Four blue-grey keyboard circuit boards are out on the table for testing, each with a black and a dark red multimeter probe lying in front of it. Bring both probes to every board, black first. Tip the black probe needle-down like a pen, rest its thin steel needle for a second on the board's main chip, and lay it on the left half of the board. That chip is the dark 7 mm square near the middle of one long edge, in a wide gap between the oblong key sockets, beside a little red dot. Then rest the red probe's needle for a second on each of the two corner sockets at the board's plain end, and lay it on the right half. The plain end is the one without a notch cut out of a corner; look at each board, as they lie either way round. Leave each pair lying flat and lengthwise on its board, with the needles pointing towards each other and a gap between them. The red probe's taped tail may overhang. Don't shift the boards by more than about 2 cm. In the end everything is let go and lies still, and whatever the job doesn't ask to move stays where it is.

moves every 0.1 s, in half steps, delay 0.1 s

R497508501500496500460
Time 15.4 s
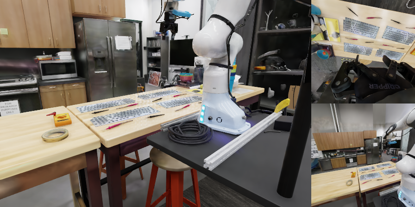C517 R520491561494599510432503427087e572415446

R497516501500492500460
R489556503498470499460
R481590506498450499460
R473632509496432498460
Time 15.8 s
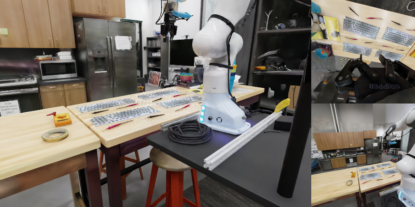C517 R519494561494599509437503422061e571415447

R469658509495420497469
R467670512495412497478
R466674514496408495487
R465672516497406496500
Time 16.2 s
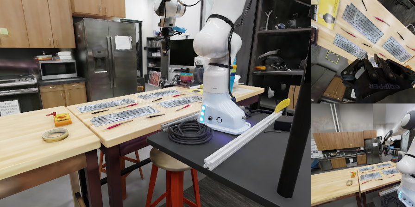C517 R515516562494600504471502404028e566415455

R465670516497406496500
R465670516499406497500
R466670518500408496500
R466670518500408496500
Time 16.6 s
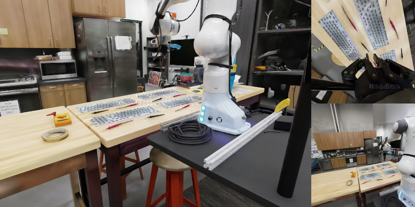C517 R511542563496600500518501402026e554419468

R465670520503408495500
R465658520502416496500
R468644524502424496500
R476610526500446500500
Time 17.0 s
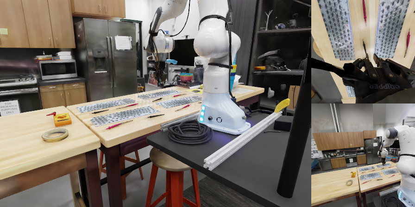C517 R507567562500600500559500419026e541426480

R482582527501466503500
R487556525501482503500
R491538522500490504500
R491522518500494504500
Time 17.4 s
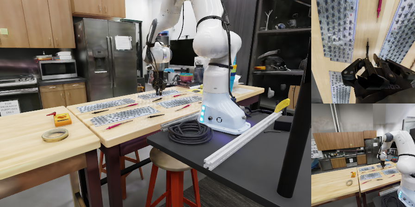C517 R505581563502600500573498431026e534433488

R491514518
R492506516
R491502513
R492500512
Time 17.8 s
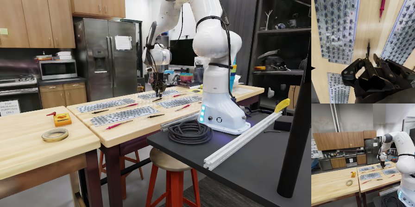C517 R505583564502600499574498432026e533435490

R492500512
R492500512
R492500512
R495500511
R496500507
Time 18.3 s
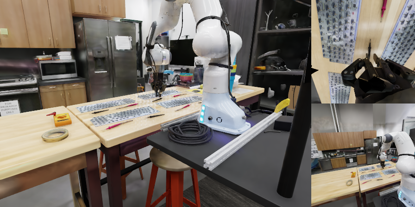C517 R504583565501600500574499433026e533435490

R498500504
hold
hold
hold
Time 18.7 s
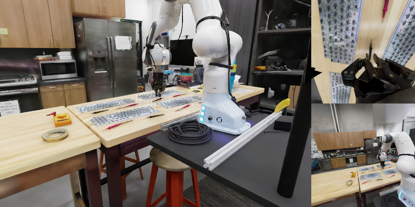C517 R504583566500600500574500433026e534436491

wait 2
R503506499
R503512499
R504520497
R504524497
R504524497
R503522499
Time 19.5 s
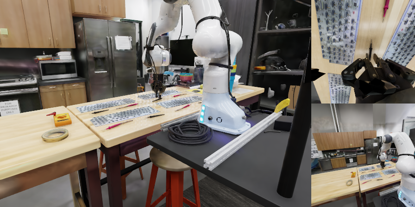C517 R504585565500600500574500433026e533437492

R502516501
R501512503
R499508502
R499504502
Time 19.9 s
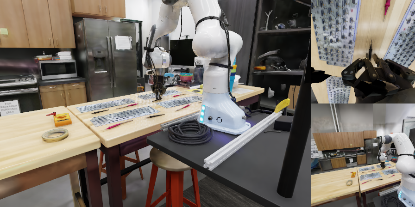C517 R504588565500600499574500433026e532438493

hold
hold
hold
R500500500500500500474
R500500500500500500474
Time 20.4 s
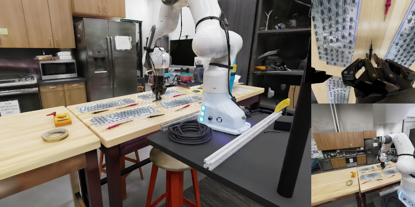C517 R504588565500600500574500433024e532438493

R501500498500500500477
R501500498500500500486
R501494498500500500489
R501490498500500500490
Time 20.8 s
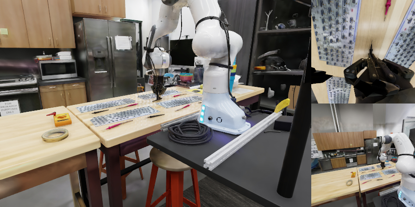C517 R504588565500600500574500433010e532438493

R500470500500500500490
R500452500
R503440508495508506490
R508434515486514511490
R515436537474528525490
R518440557463536537490
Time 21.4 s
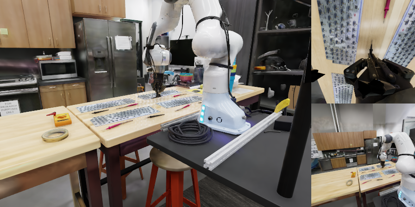C517 R504583568496600498571501430010e535437493

R520446575459544549490
R519452586458548555490
R512462591461548559490
R505470592465548560490
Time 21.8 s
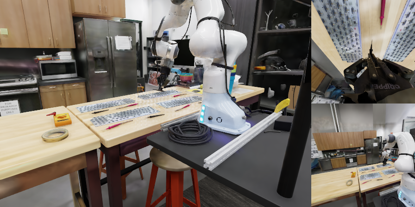C517 R508574578470594484552502415010e545438499

R500476592468548562490
R499478594471548566490
R499486585477542562490
R500492579482538558490
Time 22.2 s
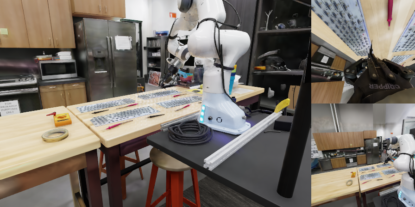C517 R510569592437576484526502404010e556445509

R497510555488524541490
R491524531491514527490
R485534512494504512490
R479536501495498506490
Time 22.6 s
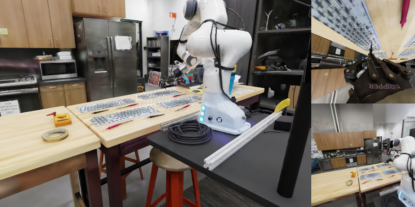C517 R512570601421561493511502401010e564453515

R482528495496496503490
R488518496
R494510495
R496506495
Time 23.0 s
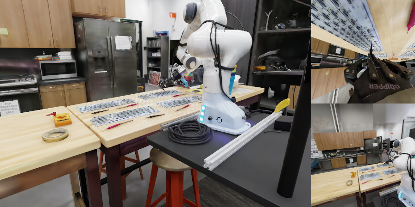C517 R510574602420559492511501401010e564457518

R496504494
R495504493
R496504491
R496504491
R496502491
R496502494
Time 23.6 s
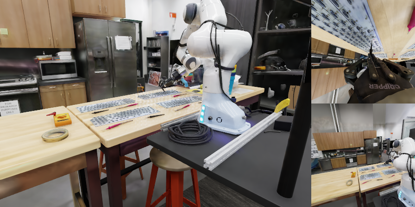C517 R510575602419559492511501401010e564457518

hold
hold
R504500500
R504500500
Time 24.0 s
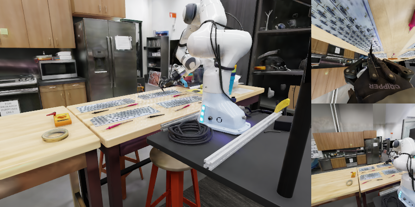C517 R509575601419558491512501401010e564457518

R504500500
hold
hold
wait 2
R501504498
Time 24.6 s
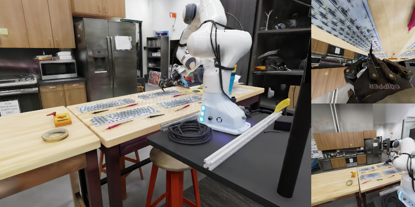C517 R510575601419559491512501401010e564457518

R501506498
R503508499
R503510499
R504510502
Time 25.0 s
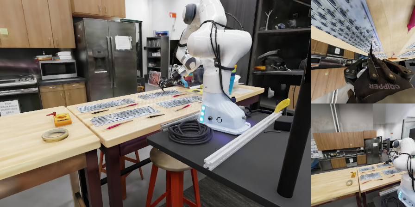C517 R510575601420559491512500401010e564458518

R504510502
R501508503
R501508503
R501506503
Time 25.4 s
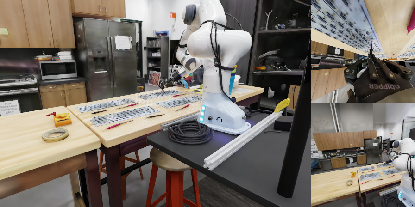C517 R510576601420559490512500401010e564458518

R502506501
R502504501
R502504501
R502504501
R502504501
R502504501
R502504501
R502504501
R502504501
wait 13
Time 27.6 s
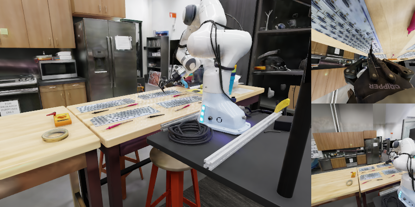C517 R510577601420559490512500401010e564458519

R502504501
R502504501
R502504501
R502504501
R502504501
R502504501
R502498501
R502492501
R502470501
R500450500
R492444498501496489490
R483440494502490479490
R463454484505480460490
R445470476506474445490
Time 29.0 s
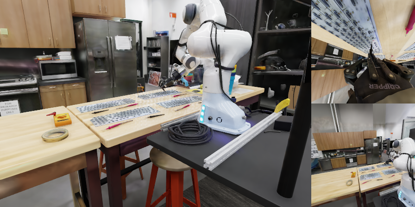C517 R511575602423563488517502401010e562457518

R431486472511468434490
R428496470516466429490
R431502472522466430490
R439504473526468432490
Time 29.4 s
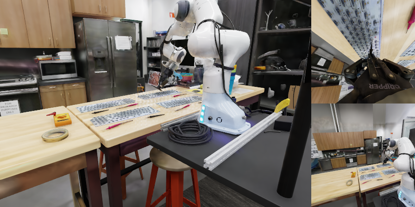C517 R502577599450585482536502407010e550454514

R446506474528468436490
R451506473532470438490
R464504475528476449490
R473502477525484461490
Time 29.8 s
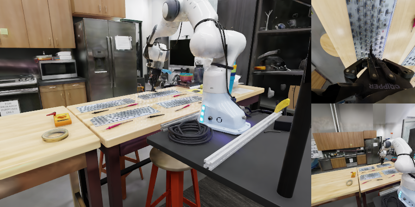C517 R493581597484598490556501417010e534453508

R491498482516494477490
R505492489509502487490
R513494491503508495490
R513500491502510496490
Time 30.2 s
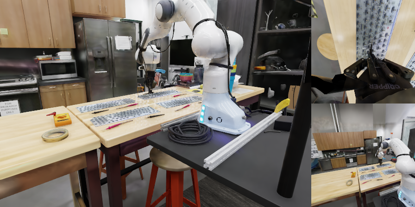C517 R489584595498600498564500423010e526454505

R509508491501510498490
R504514488500510500490
R502510487500510500490
R499502488500510500490
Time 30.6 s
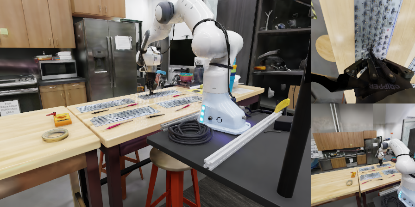C517 R490587596499600499563499423010e526456505

R497494489499510502490
R497494489499510502490
R497494489499510502490
R497494489499510502490
R497494489499510502490
R497494489499510502490
R497494489499510502490
R497494489499510502490
R497494489499510502490
R497494489499510502490
R497494489499510502490
R497494489499510502490
R497494489499510502490
R497496492499510502516
R498496495499508502516
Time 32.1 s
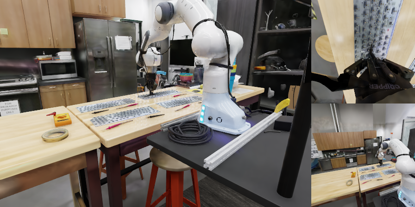C517 R491587596499600499563499422010e526456505

R498496495499506502515
R498494495499506502508
R495492497
R496492495
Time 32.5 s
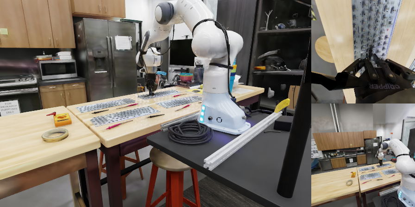C517 R491588595500600498562499421026e526456506

R496492495
R496492495
R496492495
R497492496
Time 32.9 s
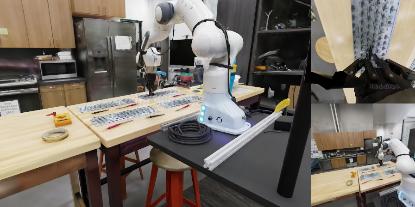C517 R491588595499600498560499420026e526456506

R497492496
R497492496
R498492495
R500492496
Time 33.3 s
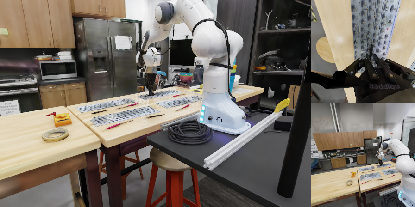C517 R490588595499600499560500420026e526456506

R502494496
R503496495
R503500495
R502500496
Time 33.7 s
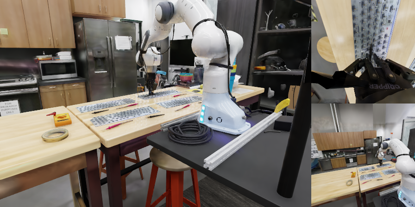C517 R490587595498600499559500420026e526456505

hold
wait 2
R500494500
R500490500
R501468498
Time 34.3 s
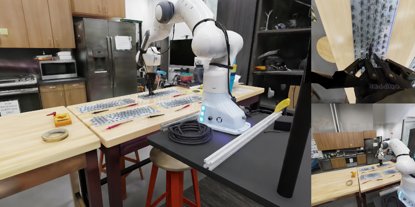C517 R490587595498600499559500420026e526455505

R503448499
R511440497501514498500
R522438496501530498500
R545456491499564497500
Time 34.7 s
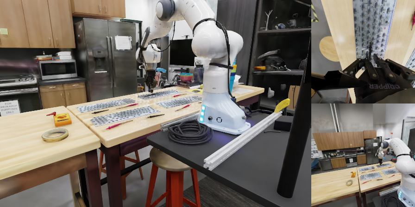C517 R490581596497600499557501418026e527452503

R560476488497590496500
R570492486497610496500
R572498487498620495500
R571500489500626496500
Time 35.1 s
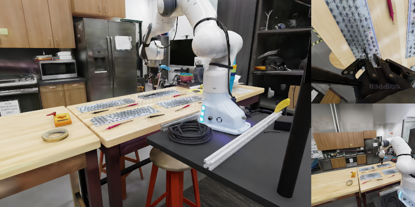C517 R498577594497600498517499402026e529448501

R569498493503628495500
R568496494503630495500
R567496496503630495500
R569494497505630496500
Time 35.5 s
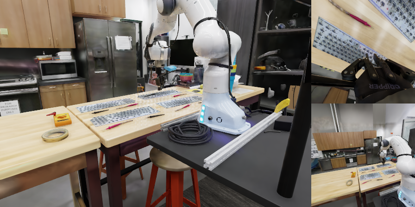C517 R508577593498600498454497411026e528446498

R568494499505630496500
R568494499505630496500
R568494499503630495500
R567494501503630495500
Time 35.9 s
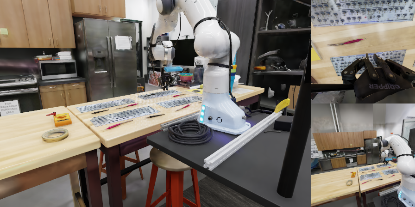C517 R519577591498600498409498458026e527444496

R567494501503630495500
R566494502503628495500
R566496502503628495500
R561498504503618495500
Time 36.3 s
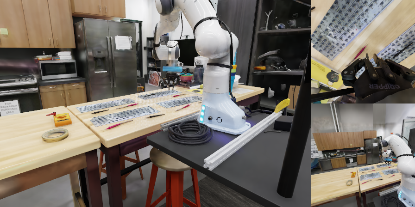C517 R529577590498600499403499523026e526444495

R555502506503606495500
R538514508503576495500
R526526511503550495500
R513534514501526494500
